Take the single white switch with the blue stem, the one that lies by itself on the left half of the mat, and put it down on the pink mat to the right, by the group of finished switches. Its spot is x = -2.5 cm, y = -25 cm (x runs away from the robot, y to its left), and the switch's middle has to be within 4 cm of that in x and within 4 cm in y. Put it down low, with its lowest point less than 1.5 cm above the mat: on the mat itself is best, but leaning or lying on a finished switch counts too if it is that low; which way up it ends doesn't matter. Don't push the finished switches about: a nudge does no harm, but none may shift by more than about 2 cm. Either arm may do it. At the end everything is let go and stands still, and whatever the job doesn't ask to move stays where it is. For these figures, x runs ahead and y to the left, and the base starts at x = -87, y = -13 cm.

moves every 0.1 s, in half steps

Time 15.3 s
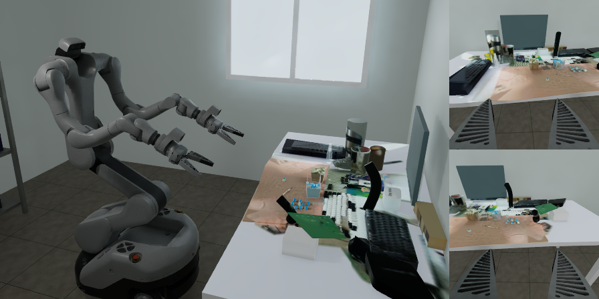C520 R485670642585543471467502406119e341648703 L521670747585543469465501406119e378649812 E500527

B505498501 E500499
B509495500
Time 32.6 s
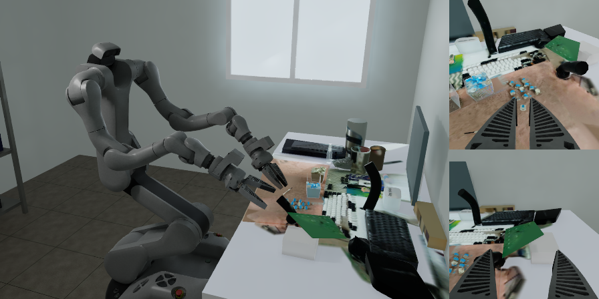C520 R545670578585543471467502406119e401648640 L566687643559563449434501425025e454636740 E500527

hold
hold
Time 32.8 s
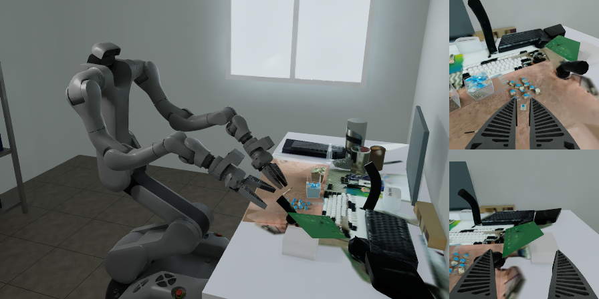C520 R546670578585543471467502406119e401648640 L566687643559563449434501425025e454636740 E500527

hold
hold
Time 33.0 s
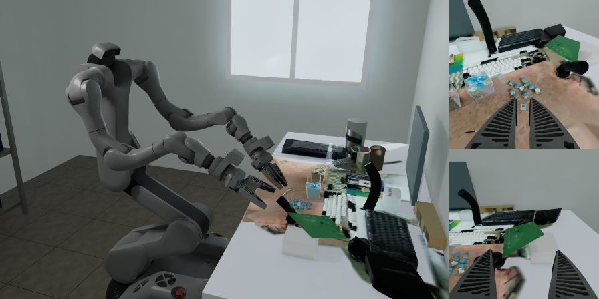C520 R546670578585543471467502406119e401648640 L566688643559563449434501425025e454636740 E500527

hold
hold
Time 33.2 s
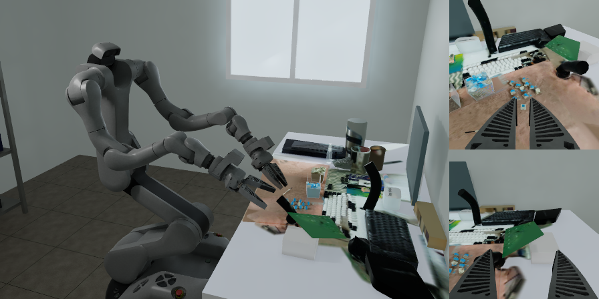C520 R546670578585543471467502406119e401648640 L566688643559563449434501425025e454636740 E500527

hold
hold
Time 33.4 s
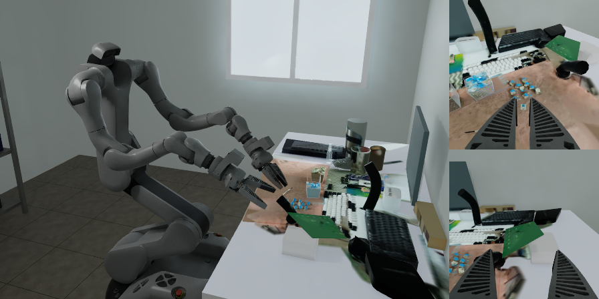C520 R546670578585543471467502406119e401648640 L566688643559563449434501425025e454636740 E500527

hold
hold
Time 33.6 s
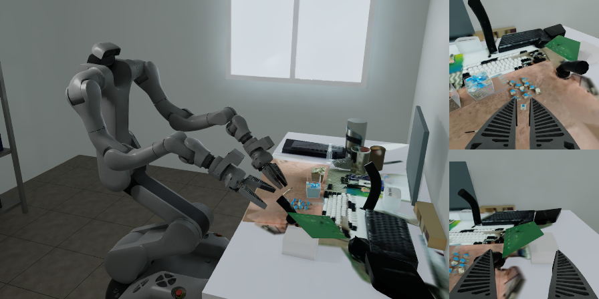C520 R546670578585543471467502406119e401648640 L566688643559563449434501425025e454636740 E500527

hold
hold
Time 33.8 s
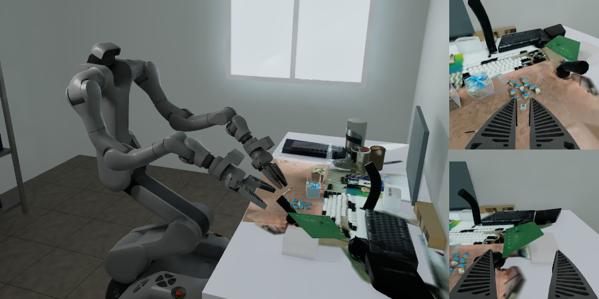C520 R546670578585543471467502406119e401648640 L566688643559563449434501425025e454636740 E500527

done
